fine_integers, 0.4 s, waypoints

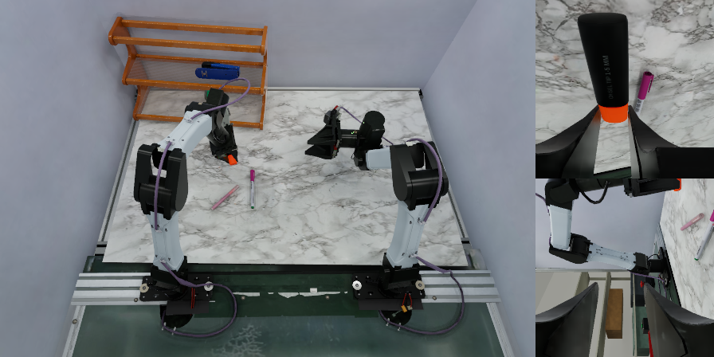R 371 -84 169, 4 100 0, -1 0 -100, 43. L 390 158 76, 21 -22 -95, 15 -96 25, 24. Camera -171 52 941, 49 -1 -87, -1 -100 1
37126,-8354,16852,-15711,381,-228,4300,38978,15824,7624,28753,2630,2831,2432

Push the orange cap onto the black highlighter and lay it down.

36405,-10744,18921,-15714,74,-130,4284,37025,18494,2915,31407,464,-186,0
